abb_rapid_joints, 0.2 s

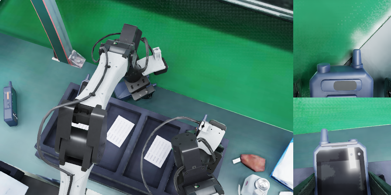R joints 37 97 53 0 32 31, 391 -24 94, 80 -6 -60, -10 -99 -4, 55. L joints 4 141 121 -57 15 49, 527 203 16, 22 -25 -94, -73 -68 1, 91. Camera 85 31 949, 39 14 -91, 34 -94 0
T_ROB_R: MoveAbsJ [37.1,97.3,52.8,-0.3,32.0,30.6], vmax, fine, tool0;
T_ROB_R: g_MoveTo 55.0;
T_ROB_L: MoveAbsJ [4.2,141.3,120.6,-57.4,15.2,49.5], vmax, fine, tool0;
T_ROB_L: g_MoveTo 91.4;

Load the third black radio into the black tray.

T_ROB_R: MoveAbsJ [37.1,97.2,52.2,-0.4,31.3,29.9], vmax, fine, tool0;
T_ROB_R: g_MoveTo 33.9;
T_ROB_L: MoveAbsJ [4.1,141.5,120.6,-57.4,15.0,49.4], vmax, fine, tool0;
T_ROB_L: g_MoveTo 92.3;
